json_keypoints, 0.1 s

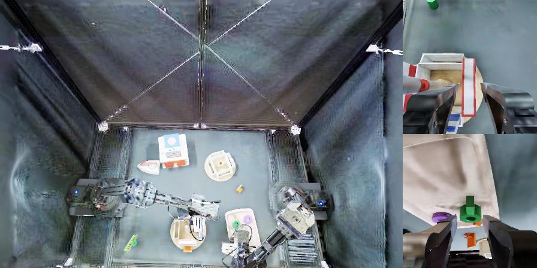R -182 -186 53, 63 -8 -77, 14 99 1, 30. L -95 46 115, 0 51 -86, 100 -1 -1, 31. Camera -224 9 1256, 44 -1 -90, 1 -100 2
{"right": {"points": [-258.3, -176.0, 145.7, -185.9, -210.4, 53.0, -179.0, -161.0, 53.4]}, "left": {"points": [-95.2, -14.5, 218.7, -69.9, 46.3, 115.2, -120.9, 46.6, 115.5]}}

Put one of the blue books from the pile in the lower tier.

{"right": {"points": [-258.3, -175.9, 145.4, -185.8, -210.3, 52.8, -179.0, -161.0, 53.2]}, "left": {"points": [-95.1, -14.0, 222.1, -69.0, 46.3, 118.4, -121.1, 46.7, 118.6]}}
